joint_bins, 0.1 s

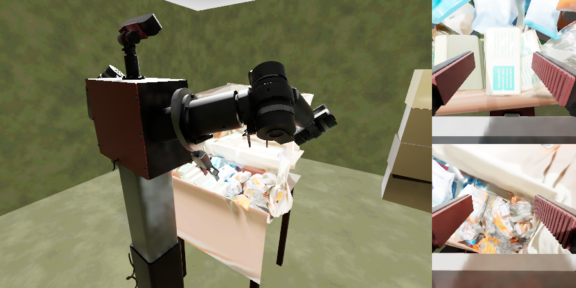R joints -34 71 74 -101 40 123 32, 492 -151 122, 28 1 -96, 40 -91 11, 79. L joints 35 106 -15 -90 -16 112 -106, 329 27 -48, 55 4 -84, -2 -100 -6, 75. Camera -430 -635 506, 72 60 -34, 64 -77 0

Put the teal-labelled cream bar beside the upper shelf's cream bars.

128 128 128 128 128 128 128 239 127 126 134 130 126 123 125 229
